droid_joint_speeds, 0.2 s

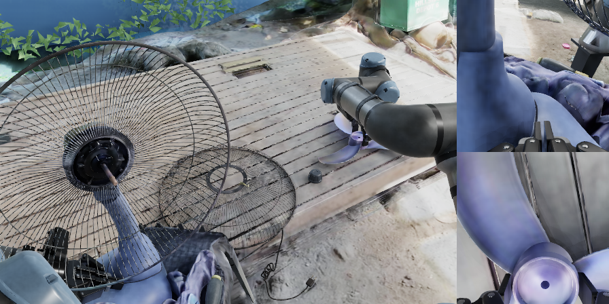R joints -118 -152 -49 -72 87 -103, 665 -862 46, -7 -2 -100, 96 -26 -6, 68. L joints -80 -116 -102 -99 44 132, 476 98 208, -38 -80 -47, -93 31 21, 7. Camera -86 167 1065, 62 -39 -67, -53 -84 0

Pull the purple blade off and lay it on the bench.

[0.00, -0.01, 0.00, 0.01, 0.00, 0.00, 0.68, 0.00, 0.00, 0.00, 0.00, 0.00, 0.00, 0.93]
